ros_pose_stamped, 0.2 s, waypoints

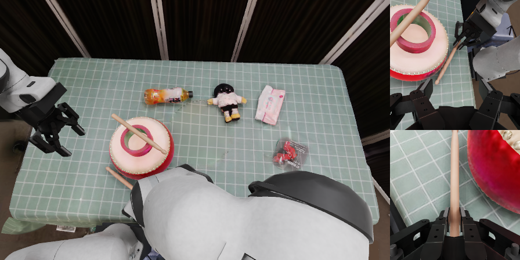R 161 168 42, 30 40 -87, 85 -52 6, 15. L 292 339 278, -39 -40 -83, -92 8 39, 70. Camera 131 -9 874, 35 1 -94, 6 -100 1
right_pose: {position: {x: 0.1615, y: 0.1675, z: 0.0420}, orientation: {x: -0.839, y: -0.480, z: -0.238, w: 0.101}}
right_gripper: {position: 0.0146}
left_pose: {position: {x: 0.2918, y: 0.3385, z: 0.2783}, orientation: {x: 0.677, y: -0.674, z: 0.004, w: 0.295}}
left_gripper: {position: 0.0703}

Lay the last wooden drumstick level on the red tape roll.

right_pose: {position: {x: 0.1603, y: 0.1681, z: 0.0789}, orientation: {x: -0.839, y: -0.479, z: -0.237, w: 0.102}}
right_gripper: {position: 0.0005}
left_pose: {position: {x: 0.2845, y: 0.3568, z: 0.2836}, orientation: {x: 0.690, y: -0.642, z: 0.006, w: 0.335}}
left_gripper: {position: 0.0702}
